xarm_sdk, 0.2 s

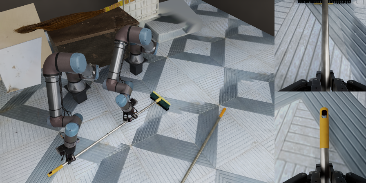R 513 -652 44, 2 -30 -96, -100 -6 0, 19. L 482 -73 51, -3 39 -92, 100 6 0, 20. Camera 1359 -717 1405, -56 43 -70, 61 79 0
right.set_servo_cartesian([513.1, -652.3, 43.7, -180.0, -17.2, -86.5])
right.set_gripper_position(185)
left.set_servo_cartesian([482.2, -73.5, 50.6, -179.7, -22.8, 93.3])
left.set_gripper_position(190)

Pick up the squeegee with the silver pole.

right.set_servo_cartesian([516.0, -706.5, 43.7, -180.1, -17.3, -86.5])
right.set_gripper_position(2)
left.set_servo_cartesian([485.2, -127.7, 49.6, -179.8, -22.8, 93.3])
left.set_gripper_position(3)
